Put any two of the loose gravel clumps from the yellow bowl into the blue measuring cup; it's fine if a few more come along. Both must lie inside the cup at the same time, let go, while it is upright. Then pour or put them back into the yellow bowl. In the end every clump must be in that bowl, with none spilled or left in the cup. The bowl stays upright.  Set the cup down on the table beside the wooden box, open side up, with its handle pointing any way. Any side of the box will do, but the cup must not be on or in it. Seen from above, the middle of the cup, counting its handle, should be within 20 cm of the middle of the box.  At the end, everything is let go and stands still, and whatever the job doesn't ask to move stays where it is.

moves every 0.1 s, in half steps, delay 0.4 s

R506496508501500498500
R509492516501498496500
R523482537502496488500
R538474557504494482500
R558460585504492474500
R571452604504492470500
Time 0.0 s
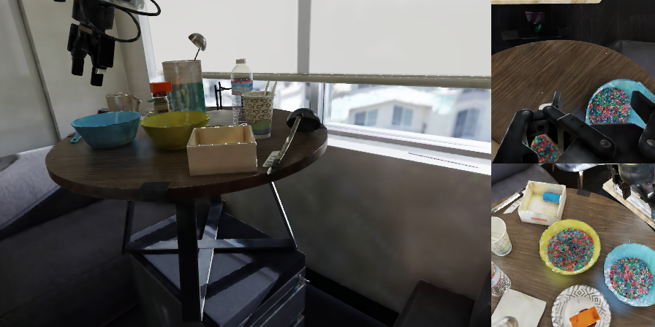C522 R415520420467594494428479566089e368446328

R580448620505492466500
R584446627504494463500
R579452617504496468500
R570456606503498472500
R555466580503500480500
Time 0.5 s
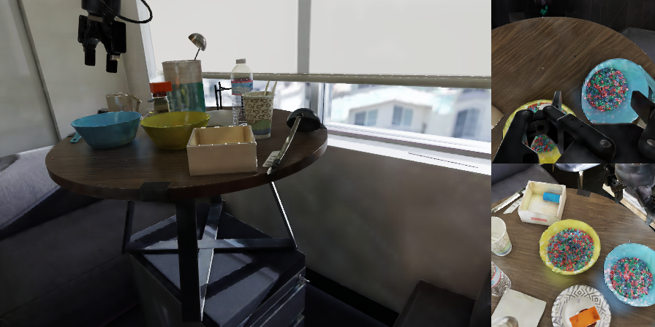C522 R422515431479598497423485562089e370447333

R543474561501502484500
R529484539501502490500
R520490523500502494500
R512492515
R509494510
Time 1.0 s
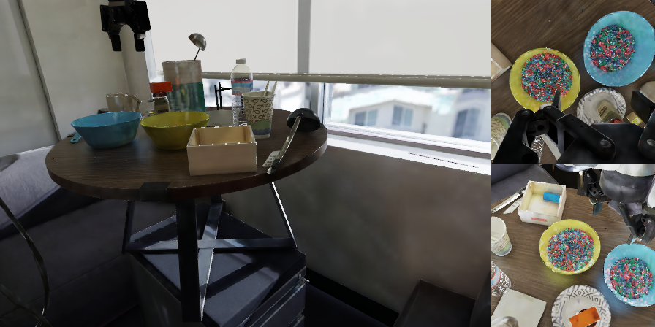C522 R433507448496600499419497558089e376449344

R508496507
R507496504
R505498504
R503498503
hold
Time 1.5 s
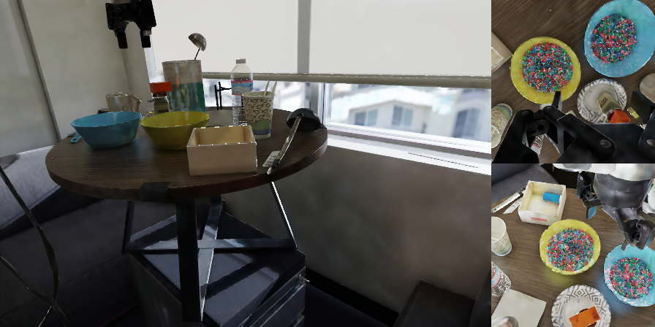C522 R435506451498600500419498558089e378450347

hold
hold
R497500495
R497500495
R497500495
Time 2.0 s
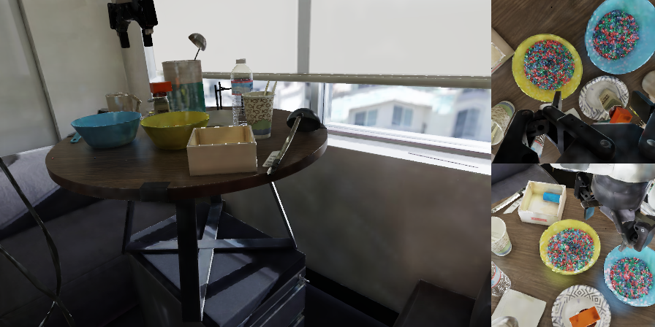C522 R436505453500600500419500559089e379450348

R497500497
hold
hold
hold
hold
R505506497500494500460
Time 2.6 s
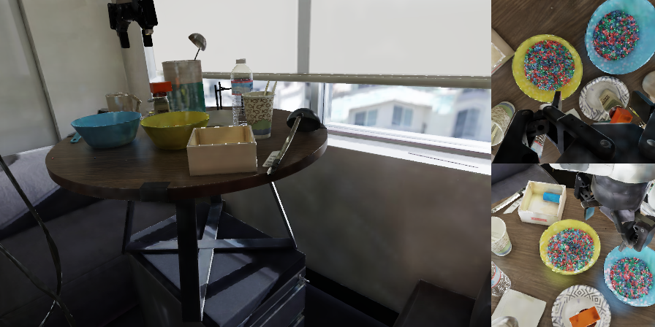C522 R436505452500600500419500559089e379450348

R509514497500486500460
R523536495500468500460
R538558494500450500460
R556586491500430500460
R572604493503416499471
R578616493504408499481
R579618491504404499492
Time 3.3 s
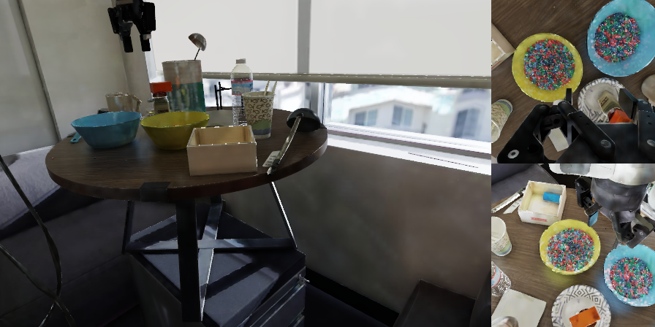C522 R437507452499600498414500550053e380450349

R577618490506402500500
R575614491506402500500
R561614493506418500500
R548616495507434498500
R530598498507458498500
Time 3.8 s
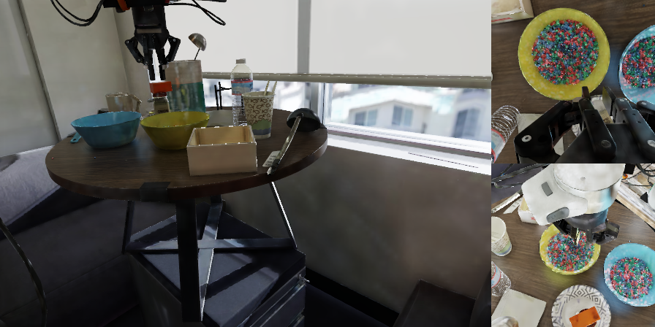C522 R448524451499600497400499505024e383452351

R516578497505474497500
R509546497505486497500
R508522496505490497500
R508508496508492496500
R508504496508494496500
